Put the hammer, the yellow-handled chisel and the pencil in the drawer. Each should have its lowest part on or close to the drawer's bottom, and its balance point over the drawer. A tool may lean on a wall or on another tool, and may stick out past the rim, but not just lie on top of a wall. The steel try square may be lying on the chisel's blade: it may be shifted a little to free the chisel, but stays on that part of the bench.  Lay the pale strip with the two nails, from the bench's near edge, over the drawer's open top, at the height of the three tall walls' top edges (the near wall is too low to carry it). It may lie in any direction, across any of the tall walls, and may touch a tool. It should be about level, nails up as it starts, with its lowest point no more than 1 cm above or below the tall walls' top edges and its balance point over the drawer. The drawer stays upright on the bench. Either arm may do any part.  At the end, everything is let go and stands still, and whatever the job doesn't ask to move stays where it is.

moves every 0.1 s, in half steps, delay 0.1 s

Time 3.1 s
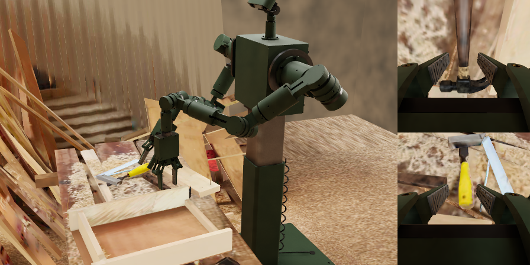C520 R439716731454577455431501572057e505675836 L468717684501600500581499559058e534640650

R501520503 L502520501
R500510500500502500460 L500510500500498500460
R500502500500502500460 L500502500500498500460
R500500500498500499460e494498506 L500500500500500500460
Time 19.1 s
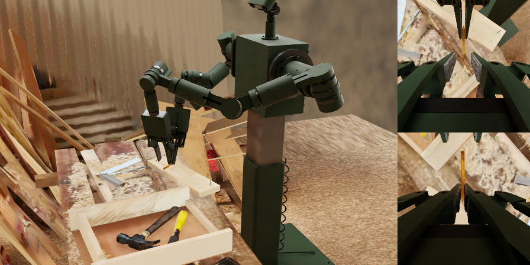C520 R472694690488593466407501536006e487642788 L466683675512594531593499464032e527619638

L501516504
L503532510
L505540515
L505544515
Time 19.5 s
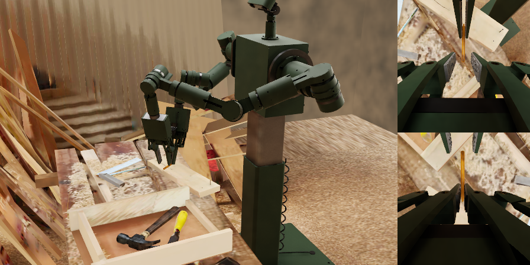C520 R472694690488593466407501536006e487642788 L466687677512594531593499464032e528622638

L505534510
L504522508
L502510505500500500468
L501502503500500500468
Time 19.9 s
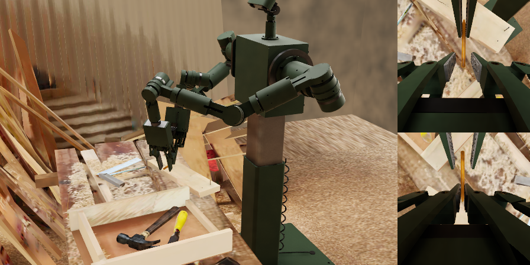C520 R472694690488593466407501536006e487642788 L467694679512594531593499464026e529626639

L500502500500500500479
L500500500500500500494
L500500500500500500494
L500500500500500500494
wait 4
R500500500500500500522
R500500500500500500522
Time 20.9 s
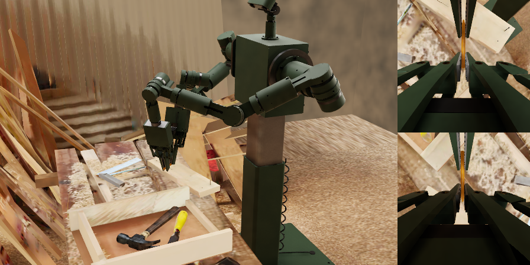C520 R472694690488593466407501536007e487642788 L467694679512594531593499464006e529626639

R500500500499498502520
R500500500499498502505
R502474511
R504448523500502500500
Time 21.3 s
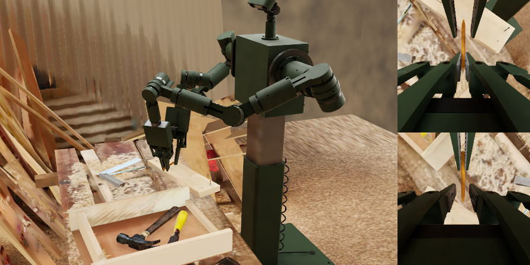C520 R472693691488593466407501536027e486642789 L467694679512594531593499464006e529627639

R501442556500508500500 L509500476500498500494
R498444589500512500500 L518500451500496500494
R490472605500518500500e500544542 L529504425500492500494
R486496614501524498500e512560549 L538504405500490500494
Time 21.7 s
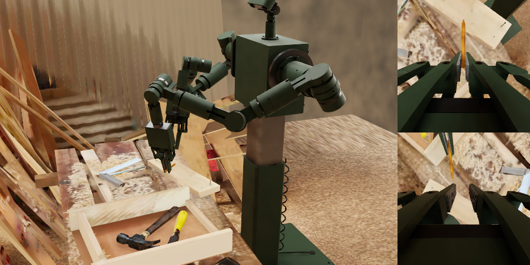C520 R473682703486594467409501541027e483642793 L469694674512594531594500465006e531630636

R488504617501524498500 L541504398501490498494
R483504617500522500500 L541504393500490500494
R485504618501524498500 L541504392500490500494
R484506620503524499500e514542554 L541504393500488500494
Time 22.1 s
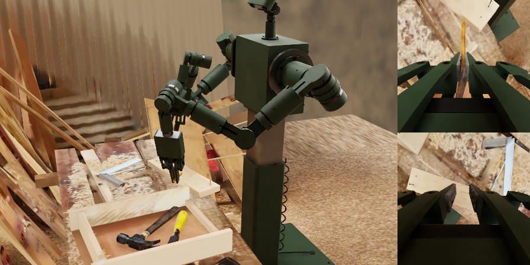C520 R469681729481594471418501557027e484653805 L477694651510594532596499472006e538641622

R484504620502522501500e516538555 L541502393500488500494
R487504619501524498500 L543502392500490500494
R485504618501524498500 L541502392500490500494
R485504618500524500500 L541502393500490500494
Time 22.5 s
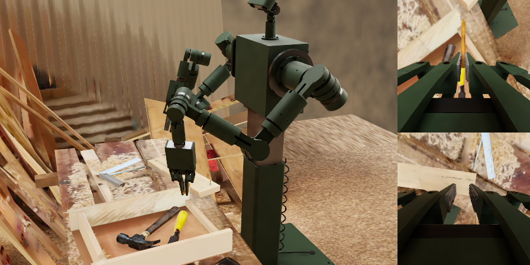C520 R465682759477595477432501573027e487662819 L488694624507594532598499482006e548645607

R485504612500522500500 L541504393500490500494
R485504605501520498500 L543508394500490500494
R489502577501516498500 L533534416500492500494
R494500551500512500500 L524560441500494500494
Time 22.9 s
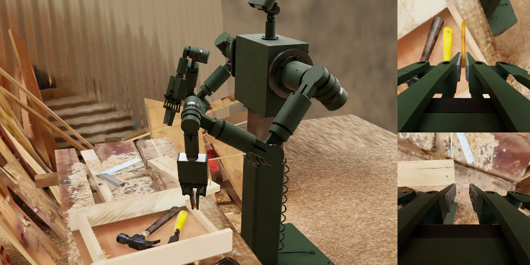C520 R462683782475595482444501583027e489666832 L496696602504594533599500489006e557646596

R497500526 L515574471
R500500506e491492524 L505582493
Re487490523 L504566499
L504548501
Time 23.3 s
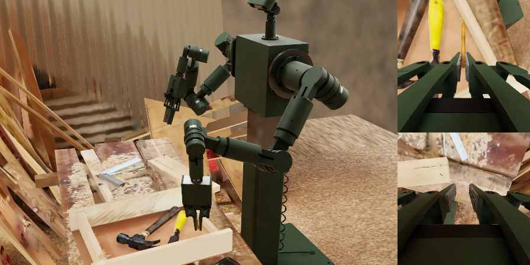C520 R462683787474595483448501585027e489666836 L499712596503594533600500491006e563650594

L502536501
L502526501
L502514501
Re493494512
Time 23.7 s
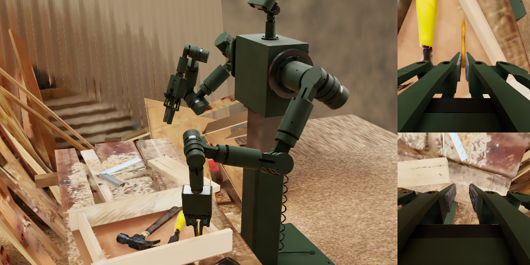C520 R462683787474595483448501585027e488665837 L499719596503594533600500491006e564652595

Re494494511
hold
hold
hold
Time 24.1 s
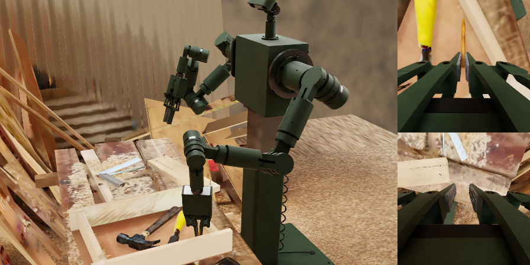C520 R462683787474595483448501585027e488665838 L499719596504594533600499491006e564652595

hold
hold
hold
hold
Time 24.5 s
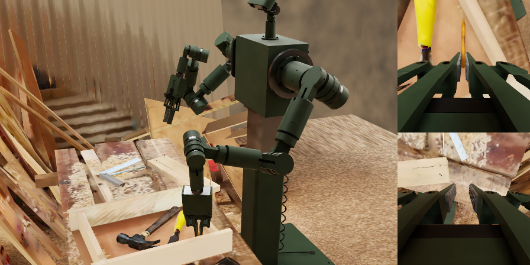C520 R462683787474595483448501585027e488665838 L499719596504594533600500491006e564652595

L500500500500500500522
L500500500500500500522
L500498500500500500519
hold
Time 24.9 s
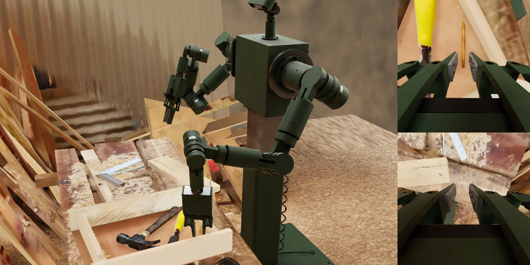C520 R462683787474595483448501585027e487665839 L499719596504594533600500491025e564652595

L500472500
L500446500
L496420505
L494396511501500504500
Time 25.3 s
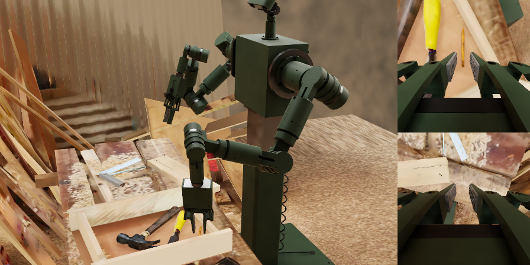C520 R462683787474595483448501585027e487665839 L499713596504594533600499491027e563651595

L480412548504502518522
L470434583507504528522
L470464600508506531516
L467488609509506533500
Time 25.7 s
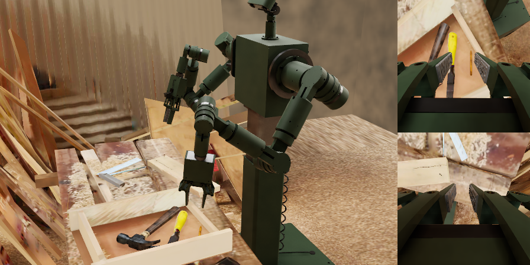C520 R462683787474595483448501585027e487665839 L494693609490593536598515489047e563654599

L469494614510506536500
L471494615510506536500
L479498616509506535500
L488498617509506535500
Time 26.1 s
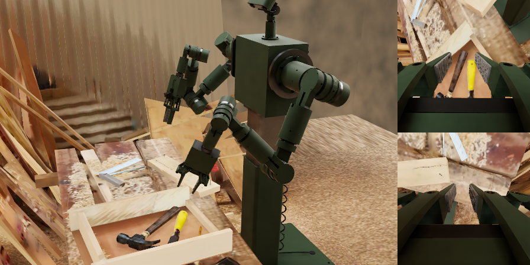C520 R462683787474595483448501585027e487665839 L488691631469585543591539487048e568666611

L502502618510506536500
L514506620512508538500
L531510615512506536500
L542512613511506534500
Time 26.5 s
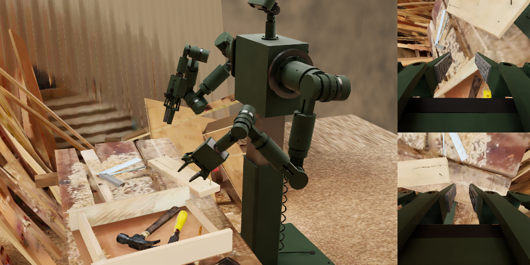C520 R462683787474595483448501585027e487665839 L486690657448569551574566486048e586680629

L549514611509506535500
L554516609510506536500
L559520607511508534500e662470569
L562520605511508534500e650456544
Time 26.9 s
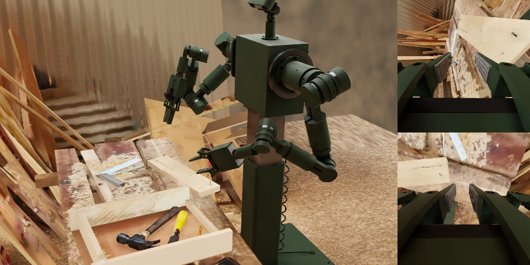C520 R462683787474595483448501585027e487665839 L496692684432544559546588489048e622682651

L578536584512506536500
L593550561512506538500
L565524543508508526500e548464268
L550536503498504506500e461454167
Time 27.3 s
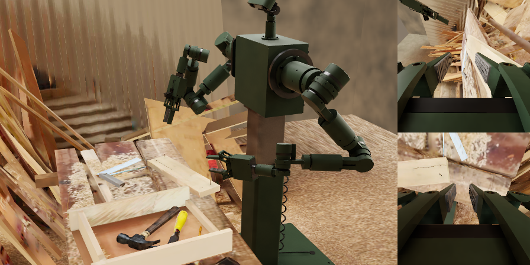C520 R462683787474595483448501585027e487665839 L510697700426518564519598495049e650673650

L547550487492504497500e432448252
L531534492493504495500e455468388
L509508499
hold
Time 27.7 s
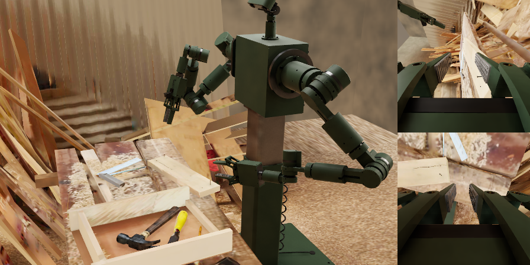C520 R462683787474595483448501585027e487665839 L517703699426518565517598493049e642665602

hold
hold
L511508500497498501500
L511510498504500508500
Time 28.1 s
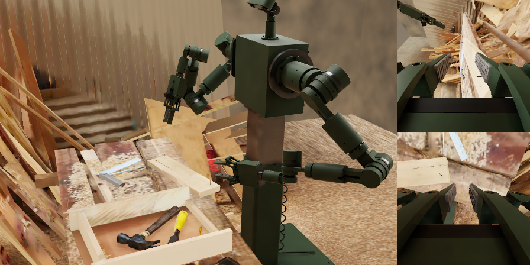C520 R462683787474595483448501585027e487665839 L518703699426518564517598492049e640665601

L518514496510504514500e377470387
L529534491513506522500e359476389
L554530498514514531500e408494448
L552542508511514523500e461516503
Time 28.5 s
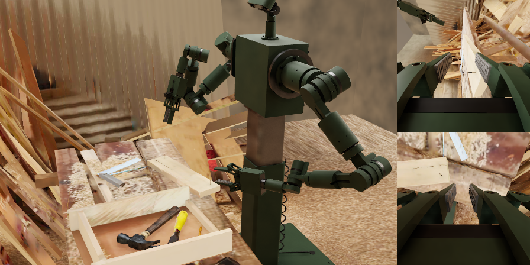C520 R462683787474595483448501585027e487665839 L520709697423509564509600496049e629664592

L524556504503506510500
L506542500
L499530502e511520529
L499514502e517512523
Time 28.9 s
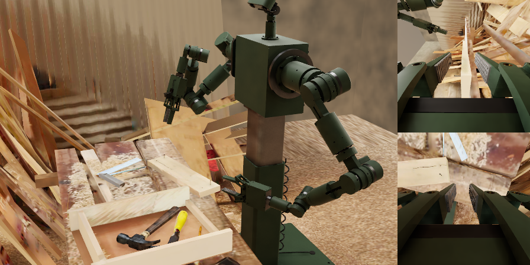C520 R462683787474595483448501585027e487665839 L525719697426501567501600499049e624667594

L502504501
hold
hold
L482500504
L461498507
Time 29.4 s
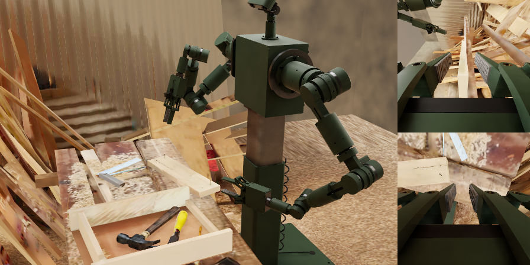C520 R462683787474595483448501585027e487665839 L525720698426501567501600499049e625669597

L450498508
L449498507e497522533
L459496507e508520537
L471500504
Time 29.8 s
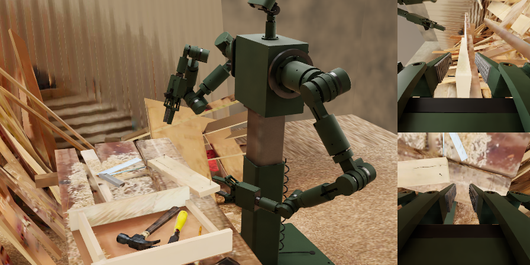C520 R462683787474595483448501585027e487665839 L515720699426501568501600499049e623672601

L484500503501500503460
L496498501501500503460
L500500500500500500463
L500500500500500500477
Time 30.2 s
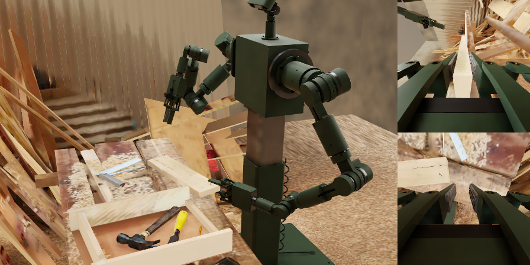C520 R462683787474595483448501585027e487665839 L512720700426500567500600500023e622673603

L500500500500500500477
L500500500500500500477
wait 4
L500474500
L500450500
L491426497
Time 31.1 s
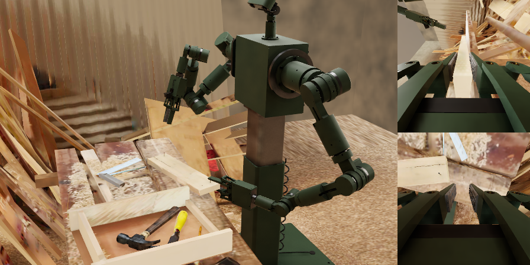C520 R462683787474595483448501585027e487665839 L512716700426501567501600500024e623672601

L480410491e537484492
L472406471e530480483
L466408454
L486442422500498500490
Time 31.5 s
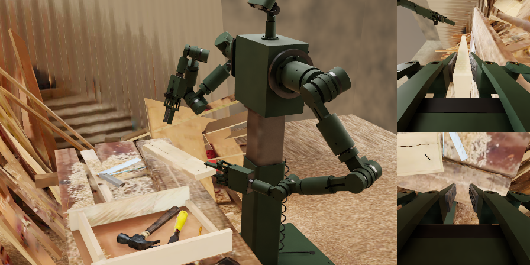C520 R462683787474595483448501585027e487665839 L507697695426501567501600500024e629667596

L509476393
L520498386498496499490
L522504387e518434451
L523506389498498499490
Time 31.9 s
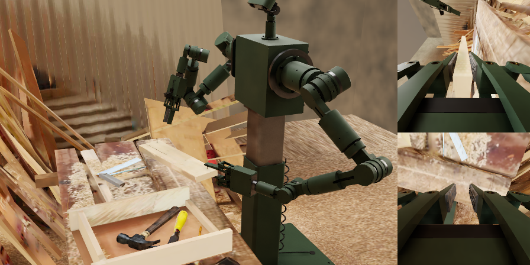C520 R462683787474595483448501585027e487665839 L508691672424500565501600501024e630653583

L524506387
L524506387500496500490
L522506387
L522506387498498499490
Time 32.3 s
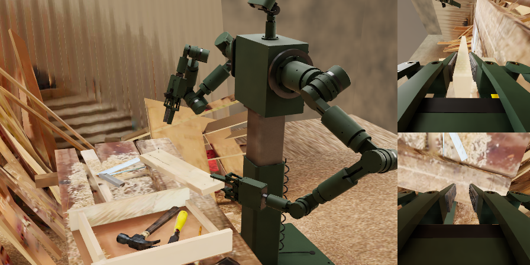C520 R462683787474595483448501585027e487665839 L513691647423500564500600501024e631640574

L522504387498496499490
L522504387e502472490
L522506387498498499490e502484494
L522504387498496499490
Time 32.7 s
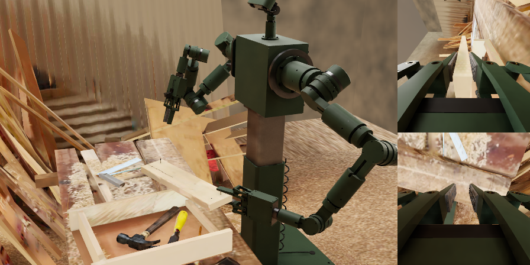C520 R462683787474595483448501585027e487665839 L518692621422500562501600501024e630632570

L519502388
L515506405497496501490
L512510421
L508522454
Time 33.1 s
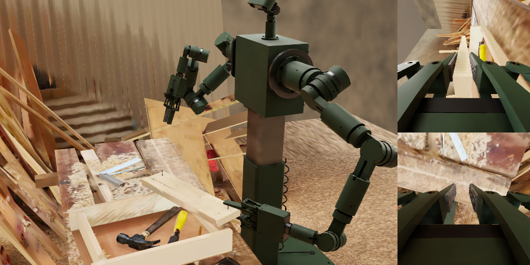C520 R462683787474595483448501585027e487665839 L522693599420501560501600500024e628632570

L499530480
L499516491
hold
hold
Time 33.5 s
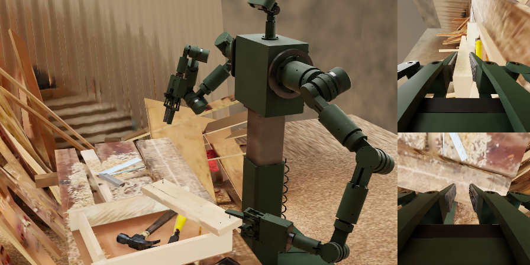C520 R462683787474595483448501585027e487665839 L523698594420501560501600499024e626638572

hold
L500506500
L500514500
L498512499
L498510499
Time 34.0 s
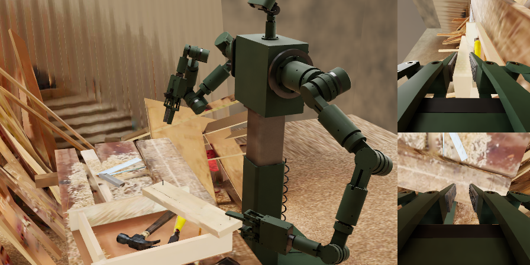C520 R462683787474595483448501585027e487665839 L523699594420501560501600499024e626640572

L500504500
hold
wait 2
L500500500500500500523
L500500500500500500523
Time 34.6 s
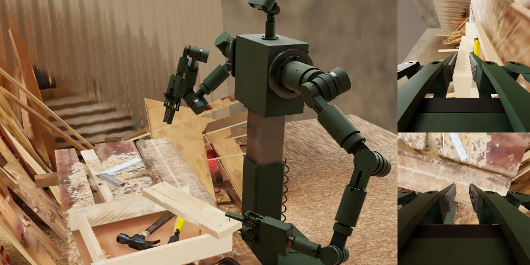C520 R462683787474595483448501585027e487665839 L523700594420501560500600499024e625641573

L500500500500500500521
L500500500500500500506
L520500509
L542500519
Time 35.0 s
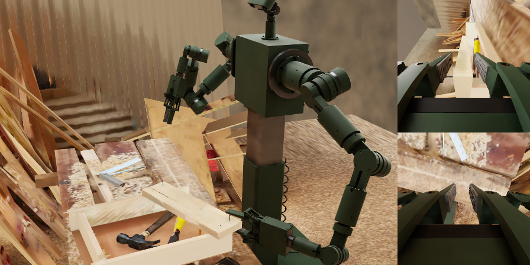C520 R462683787474595483448501585027e487665839 L524700595420500560500600499045e626640573

L556498527
L564494529
L553496523
L541496517
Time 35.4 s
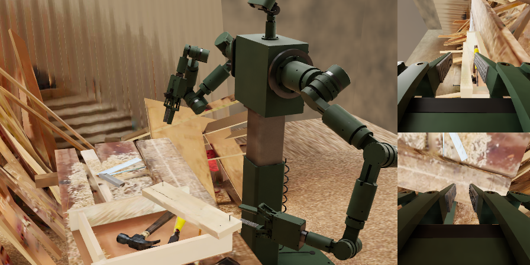C520 R462683787474595483448501585027e487665839 L534698599420500560499600499045e631635572

L520498509
L506502502
hold
hold
